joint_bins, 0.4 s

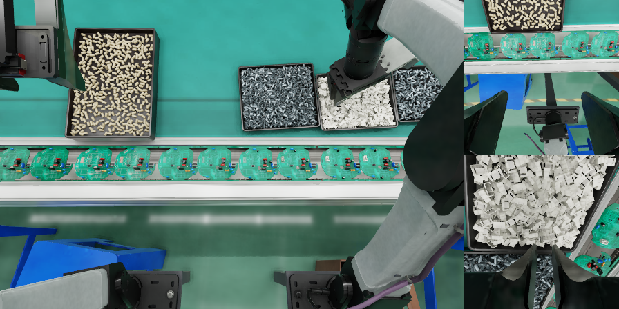R joints -2 117 98 -64 18 69, 411 -243 87, 11 -31 -94, -95 -31 -1, 17. L joints 11 85 109 -88 6 10, 272 250 308, 46 -2 -89, -1 -100 1, 87. Camera 55 6 558, 41 0 -91, 0 -100 0

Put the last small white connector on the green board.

129 131 124 134 129 129 53 128 128 128 128 128 128 255
